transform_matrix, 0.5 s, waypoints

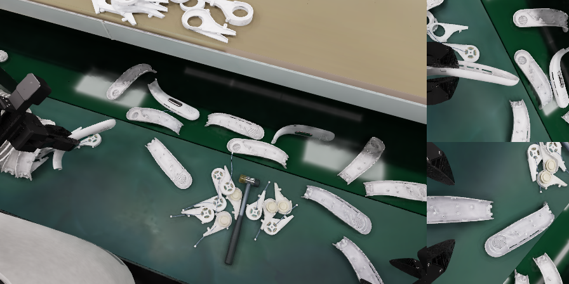R 236 -585 81, 25 24 -94, 71 -71 0, 85. L 289 252 124, 32 -18 -93, -48 -87 0, 11. Camera 146 -204 759, 38 13 -91, 33 -95 0
right matrix: 0.660 0.709 0.248 0.236 0.666 -0.705 0.244 -0.585 0.348 0.004 -0.938 0.081; gripper: 0.085
left matrix: 0.813 -0.485 0.323 0.289 -0.450 -0.875 -0.181 0.252 0.371 0.002 -0.929 0.124; gripper: 0.011

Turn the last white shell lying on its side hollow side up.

right matrix: 0.661 0.708 0.248 0.236 0.666 -0.706 0.242 -0.586 0.346 0.005 -0.938 0.081
left matrix: 0.616 -0.360 0.701 0.416 -0.531 -0.847 0.031 0.334 0.582 -0.391 -0.713 0.111; gripper: 0.000
